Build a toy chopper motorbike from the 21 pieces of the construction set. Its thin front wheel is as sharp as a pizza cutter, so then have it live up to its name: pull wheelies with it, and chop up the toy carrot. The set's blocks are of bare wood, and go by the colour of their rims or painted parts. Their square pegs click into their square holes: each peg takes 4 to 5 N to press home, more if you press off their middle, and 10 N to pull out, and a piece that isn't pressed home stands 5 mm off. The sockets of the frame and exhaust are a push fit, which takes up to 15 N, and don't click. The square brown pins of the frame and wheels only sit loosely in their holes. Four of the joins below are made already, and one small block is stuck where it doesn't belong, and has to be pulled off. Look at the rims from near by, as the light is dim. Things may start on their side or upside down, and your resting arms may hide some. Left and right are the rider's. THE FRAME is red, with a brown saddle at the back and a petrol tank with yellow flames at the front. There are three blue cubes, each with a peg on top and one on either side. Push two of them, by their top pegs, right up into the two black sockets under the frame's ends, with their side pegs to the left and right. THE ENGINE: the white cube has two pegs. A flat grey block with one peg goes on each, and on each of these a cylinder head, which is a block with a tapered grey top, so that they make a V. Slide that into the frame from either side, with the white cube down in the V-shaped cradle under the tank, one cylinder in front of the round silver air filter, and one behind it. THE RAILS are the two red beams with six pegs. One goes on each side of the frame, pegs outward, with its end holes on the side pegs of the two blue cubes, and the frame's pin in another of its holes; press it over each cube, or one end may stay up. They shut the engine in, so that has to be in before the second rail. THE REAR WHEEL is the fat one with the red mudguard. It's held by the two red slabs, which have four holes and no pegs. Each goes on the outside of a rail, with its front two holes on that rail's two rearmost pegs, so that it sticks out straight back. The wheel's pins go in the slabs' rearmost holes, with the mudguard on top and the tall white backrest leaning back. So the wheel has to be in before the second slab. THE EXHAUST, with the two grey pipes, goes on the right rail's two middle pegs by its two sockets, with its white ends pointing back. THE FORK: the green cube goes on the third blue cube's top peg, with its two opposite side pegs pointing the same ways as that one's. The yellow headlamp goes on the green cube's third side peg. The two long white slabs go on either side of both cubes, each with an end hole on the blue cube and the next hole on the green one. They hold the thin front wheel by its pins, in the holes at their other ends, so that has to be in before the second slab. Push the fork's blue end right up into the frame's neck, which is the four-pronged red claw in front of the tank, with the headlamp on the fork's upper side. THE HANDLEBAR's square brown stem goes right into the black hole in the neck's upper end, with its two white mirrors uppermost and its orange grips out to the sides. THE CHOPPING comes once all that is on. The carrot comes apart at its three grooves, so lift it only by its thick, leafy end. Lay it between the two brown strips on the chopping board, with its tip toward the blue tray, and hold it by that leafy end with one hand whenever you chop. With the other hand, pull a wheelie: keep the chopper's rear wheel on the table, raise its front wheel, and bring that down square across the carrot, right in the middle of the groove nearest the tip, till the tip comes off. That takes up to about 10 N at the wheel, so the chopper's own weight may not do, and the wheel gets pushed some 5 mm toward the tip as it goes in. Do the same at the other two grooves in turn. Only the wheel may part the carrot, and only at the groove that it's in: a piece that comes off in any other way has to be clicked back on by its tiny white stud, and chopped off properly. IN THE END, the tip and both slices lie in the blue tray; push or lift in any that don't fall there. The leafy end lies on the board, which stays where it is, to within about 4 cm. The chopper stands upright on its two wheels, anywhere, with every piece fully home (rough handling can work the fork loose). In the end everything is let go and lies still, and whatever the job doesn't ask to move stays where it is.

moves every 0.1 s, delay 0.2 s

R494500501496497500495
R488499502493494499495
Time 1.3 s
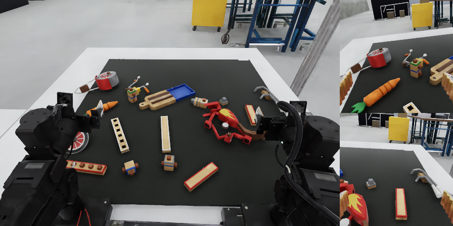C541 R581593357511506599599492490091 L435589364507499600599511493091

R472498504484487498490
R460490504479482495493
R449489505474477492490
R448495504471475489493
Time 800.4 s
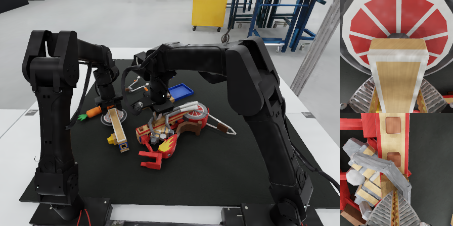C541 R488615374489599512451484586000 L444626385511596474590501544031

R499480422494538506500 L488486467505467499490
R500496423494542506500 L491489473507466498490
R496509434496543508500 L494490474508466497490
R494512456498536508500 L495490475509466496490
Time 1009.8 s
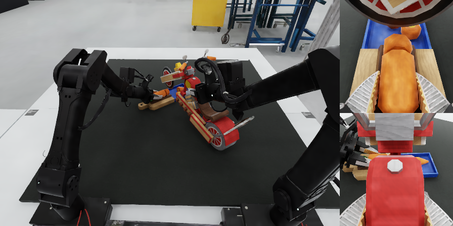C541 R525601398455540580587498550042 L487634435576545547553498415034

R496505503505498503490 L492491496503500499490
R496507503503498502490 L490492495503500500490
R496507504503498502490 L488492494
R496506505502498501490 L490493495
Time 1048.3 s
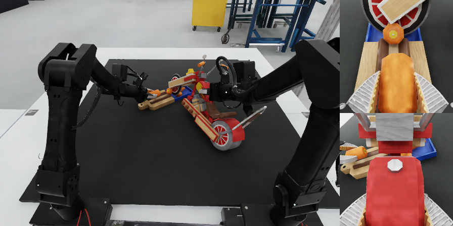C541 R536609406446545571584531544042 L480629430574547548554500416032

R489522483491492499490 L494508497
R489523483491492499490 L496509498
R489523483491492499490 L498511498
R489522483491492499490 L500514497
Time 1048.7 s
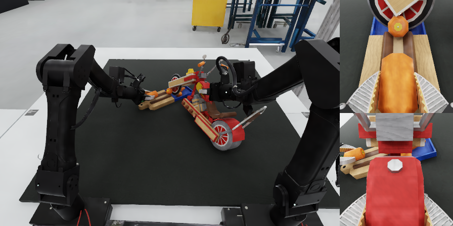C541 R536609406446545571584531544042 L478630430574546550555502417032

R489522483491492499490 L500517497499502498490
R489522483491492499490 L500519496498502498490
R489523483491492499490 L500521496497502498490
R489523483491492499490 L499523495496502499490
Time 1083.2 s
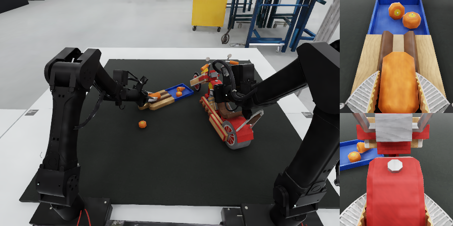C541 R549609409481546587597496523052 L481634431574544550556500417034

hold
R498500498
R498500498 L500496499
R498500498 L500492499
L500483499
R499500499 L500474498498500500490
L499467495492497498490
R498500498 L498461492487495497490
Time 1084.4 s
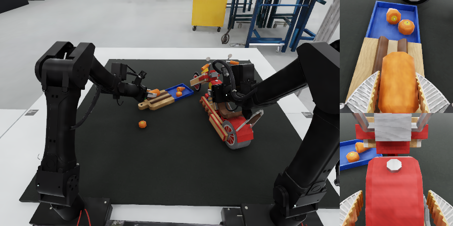C541 R550609409482546587597496522062 L481626427573550546561483422034

R498500498 L491485474457477496490
R498500498 L491484472457476497490
L492484470457475499490
L492485468456475500490
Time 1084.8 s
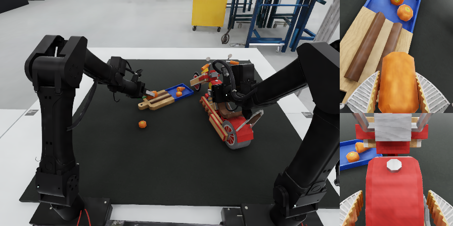C541 R550609409482546587597496522062 L478624421568563537572452450034

R498500499 L492485466456474502490
R498499499 L491485464457473503490
R499498500 L491484462457472505490
R499498500 L491483460457472506490
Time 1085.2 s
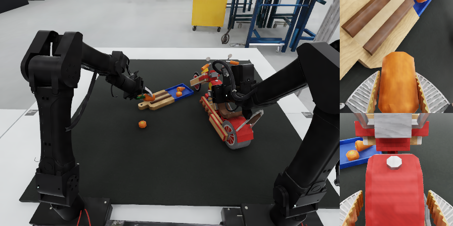C541 R550610409482547586597496522062 L477622415562574526578439486034

R499497500 L490482460458471508490
R499497500 L489484458457471510490
R499497500 L488488455457471512490
R499497500 L488490454456471514490
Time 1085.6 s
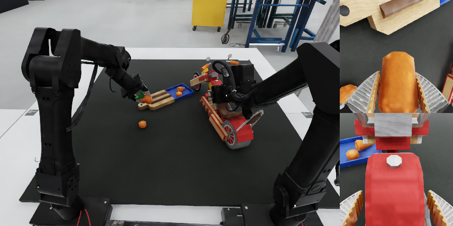C541 R550610409482548586597496522062 L475618408554584510577446535034

R499497500 L488496452456472516490
R499497500 L487501452456472517490
R499497500 L488508456462478516490
R499497500 L488512461468483515490
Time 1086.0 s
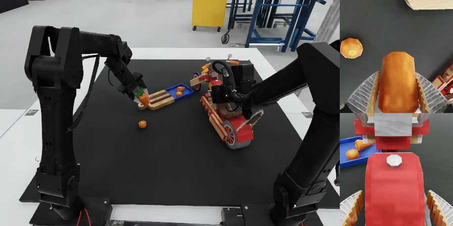C541 R550610409482548586597496522062 L473614401546589495566470569034

R499497500 L490516470477489512490
R499497500 L492518477484494509490
R499497500 L494515481488497507490
R499497500 L494515481490499506490
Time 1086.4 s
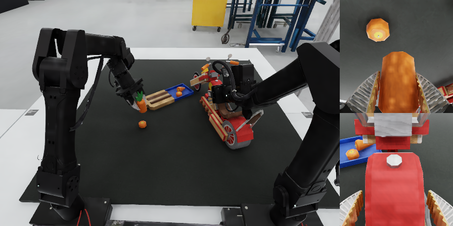C541 R550610409482548586597496522062 L472618396541590484556489582034

R499497500 L494514482491500505490
R499497500 L495511484492501505490
R499497500 L495509486493501505490
R498497500 L495507486493501505490
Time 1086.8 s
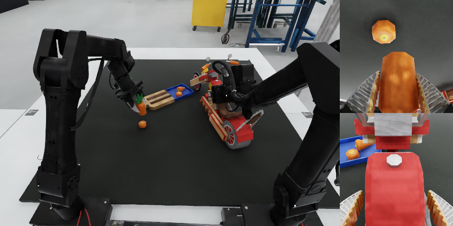C541 R550610409482548586597496522062 L471620395540590482555492583034

R499497500 L495508486493501505490
R499497500 L496507486493502505490
R500497501 L496507486493502505490
R499497501 L496507485493502505490
R500497501 L495507486493501504490
R499497501 L495507486493501504490
R500497501 L495507486493501504490
R499497500 L495507486493501504490
R499497501 L495507485493501504490
R499497501 L495506486493501504490
R500497501 L495505487493501504490
R500497501 L496505487493501504490
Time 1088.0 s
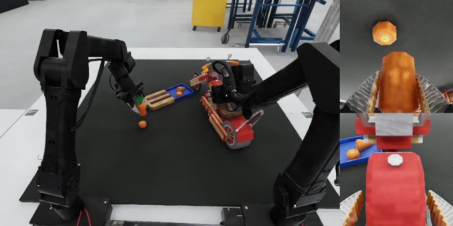C541 R550610409482548586597496523062 L471621395540590482555493583034

R500497501 L496504487494501504490
R500497501 L496503487494501504490
R500497501 L496503487494501504490
R499497501 L496503487494501503490
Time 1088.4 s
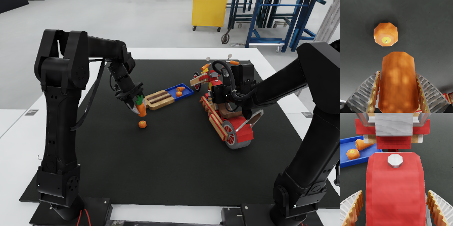C541 R550610409482548586597496523062 L471621394539590481555493583034

R499497500 L496503487494501503490
R500497501 L496503487494501503490
R500497501 L496503487494501503490
R500497501 L496503487494501503490
R499497500 L497502488494501503490
R500497501 L497502489495501503490
R500497501 L498501492496501502490
R500497501 L499501494497501501490
R499497500 L499501495
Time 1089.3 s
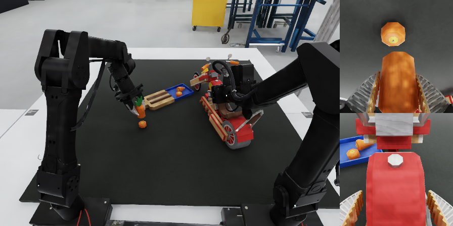C541 R549610409482548586597496523062 L470622393538590478556497583034

R499497501 L499501496
R500497501 L499501496
R500494501499500499500 L499501496
R500492500497500499500 L499500497
R500483500493500498500 L499500497
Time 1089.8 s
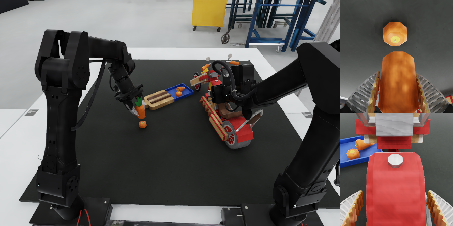C541 R549610409482548586597496523062 L470622392537590478556497583034

R501477498490500497500 L499500497
R503471491487500496500 L500500497
R505473482485500495500 L500500498
R508475470484500494500
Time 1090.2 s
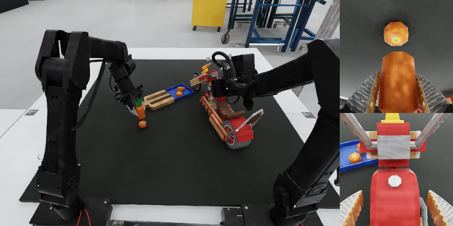C541 R549603410482551584597497523062 L470622392537590477556498583034

R510476462484500494500
R503485459487497491500
R495492459491494487500
R475515464496487479500
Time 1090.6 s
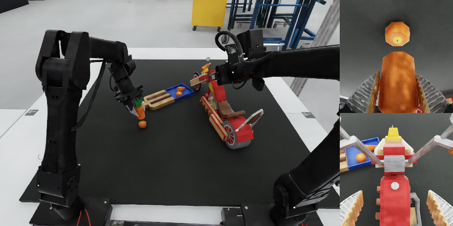C541 R550587402483560579597496524062 L470623392537590476556499583034

R460531469501482473500
R451547473506479467505 L500501501
R449552478511478465505 L501503501501500500490
R448546486517478465505 L501507502
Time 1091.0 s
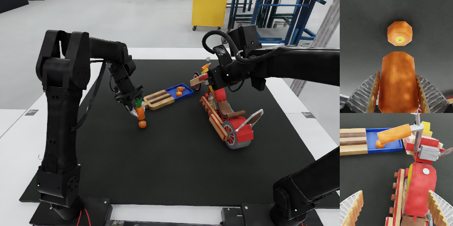C541 R535592390478565573587479545064 L470623391537590475556500583034

R446544492521479466500 L501511502501499500490
R446544493523479467500 L501513502
R446541492524480468500 L501515503501498500490
R445538492526480470500 L501512504
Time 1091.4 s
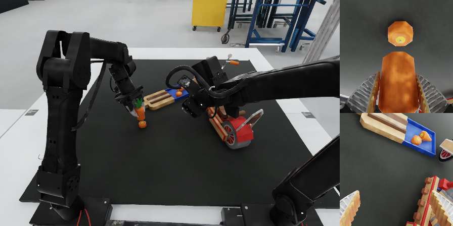C541 R514607382475563574557448563068 L470624391536590475556501583034

R444537491527481471500 L502509505
R448536490526482473500 L501506504
R451534490526484475500 L501505504
R462520496522489481500 L501505504
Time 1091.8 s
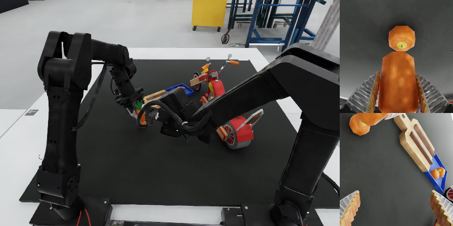C541 R493622375471556578520424562068 L470626391536590475556501583034

R470509501519493488500 L501505503
R485497506515498494500 L501505503
R495497508510501497500 L501505503
R502501506507503498500 L501505503
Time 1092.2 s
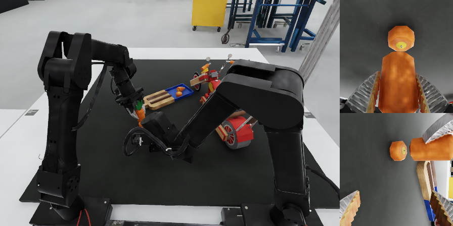C541 R482628372467548581499414550068 L470626391536590475556501583034

R503504505504504498500 L501505503
R504506504503504498500 L501503504
R504507504503504498500 L501501504
R504507503503503498500 L500500502
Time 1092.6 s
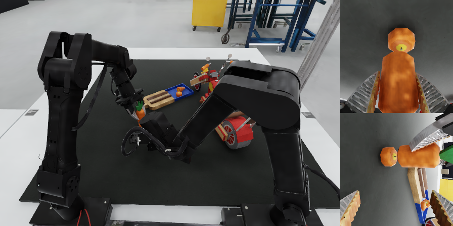C541 R481626373466545583498412547068 L471627391537590475555501583034

R504508503503503498500
R504508503502503498500
R504509503502504498500
R504509503502504498500
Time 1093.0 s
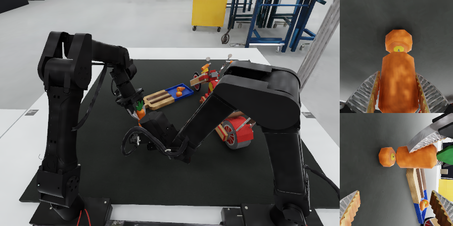C541 R481626373466545583498412547068 L471627391537590476555500584034

R504509503502504498500
R504509503502504497500
R504509502502503497500
R504510502502503497500
R504510502501503498500
R504510502501503498500
R504510502501503498500
R504510502502503498500
R504510502502503497500
R504510502501503498500
R504510502501503498500
R504510502501503498500
R504510502501503497500
R504510502501503497500
R504510502501503497500
R504510502501503497500
R504510502501503497500
R504509502501503498500
R503505501501502499500
hold
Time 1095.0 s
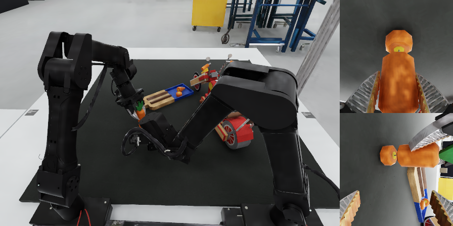C541 R482628373469545584497412547068 L471627391537590476555500584034

hold
hold
L501500501
L500501501499500500490
L500503502
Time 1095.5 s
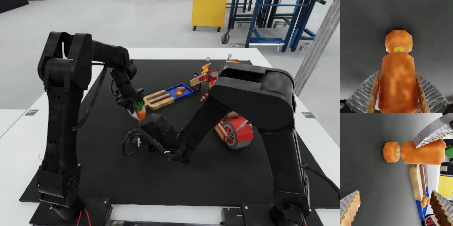C541 R482628374470545584497411546068 L471627391537590476555500584034

L500504502498500501490
L500505503
L500506503
R501502500 L500506503
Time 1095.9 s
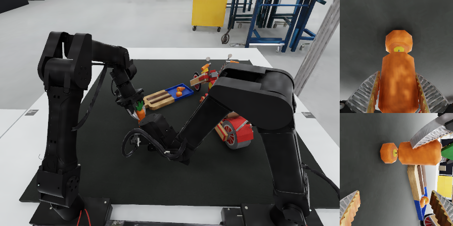C541 R482628374469544584498411545068 L471627391537590476555500584034

R501502500 L500506503
R501502500 L500506503
L500506503
L500505501
L499502500
hold
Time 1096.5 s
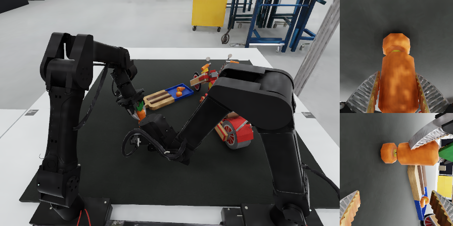C541 R482628374469544584498411546068 L471629392536590475555501584034

hold
L499500498
L499500498
L499500498
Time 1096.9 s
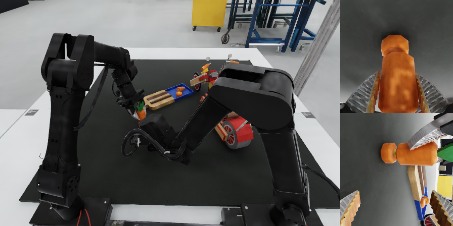C541 R482628374469544584498411546068 L471629393536590476555501584034

L499500498
L499500498
L499500498
L499500498
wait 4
